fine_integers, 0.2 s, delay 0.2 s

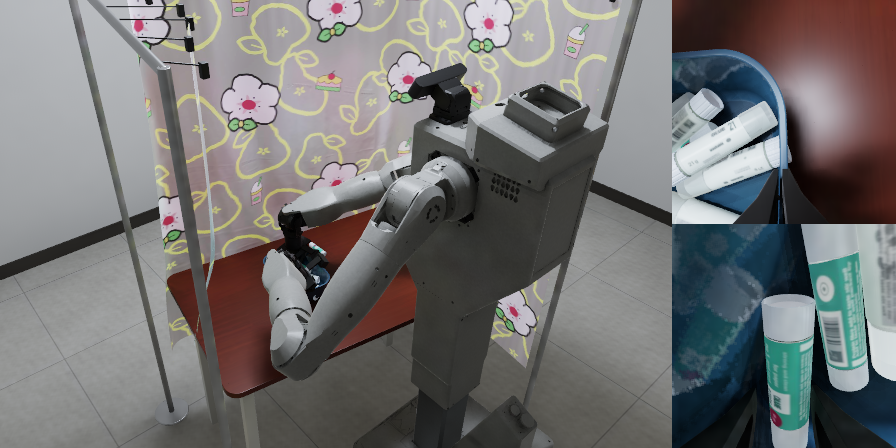R 580 153 19, 4 -12 -99, -18 97 -13, 33. L 399 226 62, 6 -56 -82, -97 15 -17, 3. Camera -775 1082 1307, 64 -52 -56, -63 -77 0
58022,15270,1940,-2907,30893,-1932,3344,39881,22582,6204,17212,-21130,7079,261

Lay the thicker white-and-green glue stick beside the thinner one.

57799,15513,1660,-3046,30816,-1977,1424,39870,22579,6203,17198,-21131,7078,0
